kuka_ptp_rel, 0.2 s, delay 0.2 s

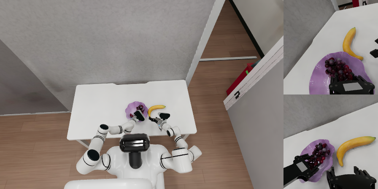R joints 12 107 -118 -76 37 27 25, 422 -140 84, 61 36 -70, 8 -91 -40, 63. L joints -62 -117 -16 -51 177 -37 -58, 469 -13 76, 66 -25 -71, -69 -58 -44, 41. Camera -126 -43 1468, 50 0 -87, -2 -100 -1

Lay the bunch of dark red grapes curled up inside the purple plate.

L: GRIP(59.7)
